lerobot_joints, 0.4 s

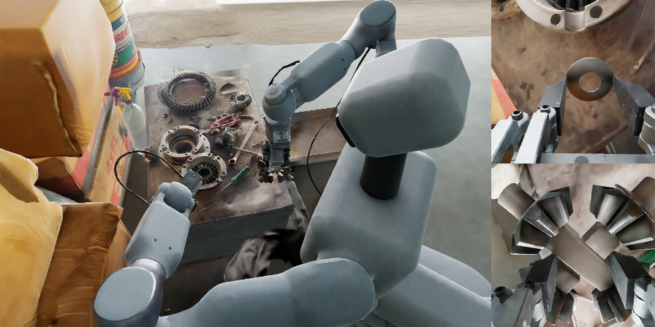R joints -117 -30 77 129 18 -29 -69, 295 -214 116, -2 -1 -100, 86 52 -2, 44. L joints -44 -50 96 -105 -57 27 15, 508 27 80, 32 -43 -84, -94 -2 -34, 42. Camera 61 430 1016, 29 -54 -79, -88 -48 0
{"right_j1.pos": -116.9, "right_j2.pos": -29.7, "right_j3.pos": 77.2, "right_j4.pos": 129.4, "right_j5.pos": 18.2, "right_j6.pos": -28.7, "right_j7.pos": -68.6, "right_grip.pos": 43, "left_j1.pos": -43.6, "left_j2.pos": -50.4, "left_j3.pos": 96.3, "left_j4.pos": -105.2, "left_j5.pos": -56.7, "left_j6.pos": 26.8, "left_j7.pos": 15.3, "left_grip.pos": 42}

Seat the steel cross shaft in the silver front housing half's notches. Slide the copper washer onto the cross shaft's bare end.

{"right_j1.pos": -112.7, "right_j2.pos": -30.8, "right_j3.pos": 74.9, "right_j4.pos": 129.3, "right_j5.pos": 21.1, "right_j6.pos": -28.2, "right_j7.pos": -67.6, "right_grip.pos": 0, "left_j1.pos": -44.7, "left_j2.pos": -48.5, "left_j3.pos": 98.1, "left_j4.pos": -108.1, "left_j5.pos": -57.9, "left_j6.pos": 24.7, "left_j7.pos": 11.5, "left_grip.pos": 35}
